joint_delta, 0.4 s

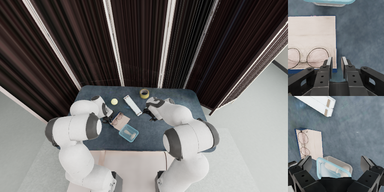R joints 51 -2 -40 -144 57 144 -54, 471 -86 170, 13 55 -83, -42 -73 -54, 85. L joints -14 9 18 -139 -18 139 94, 461 265 96, -10 -17 -98, -86 50 0, 17. Camera -111 -53 1127, 66 -1 -75, -1 -100 0

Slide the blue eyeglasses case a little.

R500499500499500500500499 L510559477499449554539499
